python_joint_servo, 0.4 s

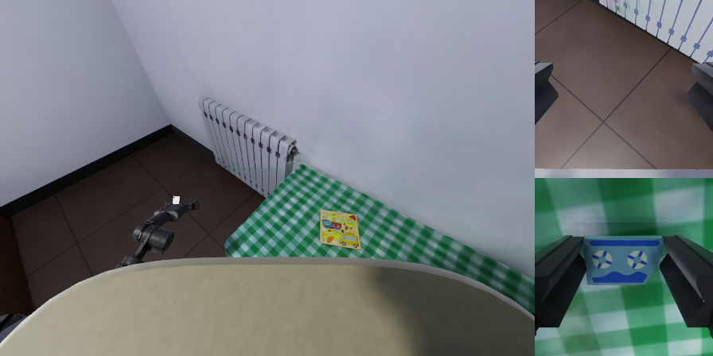R joints -150 44 155 -80 70 83 6, 116 -795 41, 1 -2 -100, -81 -58 0, 48. L joints -81 -90 105 -99 19 44 -21, 605 414 76, 75 2 -66, 0 -100 -3, 78. Torso joints 203. Base. Camera 116 4 842, 64 1 -77, 0 -100 -2
right.servo_j([-2.624, 0.767, 2.710, -1.397, 1.229, 1.447, 0.104])
right.gripper.move(0.048)
left.servo_j([-1.409, -1.567, 1.828, -1.729, 0.336, 0.766, -0.366])
left.gripper.move(0.078)
torso.move(0.203)
base.move(0.000, 0.000, 0.000)

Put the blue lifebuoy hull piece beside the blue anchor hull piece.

right.servo_j([-2.623, 0.769, 2.714, -1.417, 1.225, 1.457, 0.122])
right.gripper.move(0.041)
